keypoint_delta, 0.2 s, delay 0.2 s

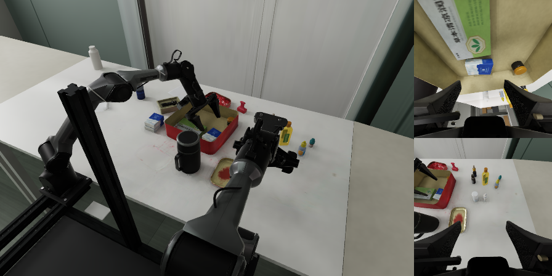R 166 508 489, 28 76 58, 90 0 -43, 97. L 11 623 794, 44 85 -27, 64 -8 77, 93. Camera 703, 0 67 74, 100 0 0

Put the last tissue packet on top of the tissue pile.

R500500500504500498496500502 L517551495492511488479494486
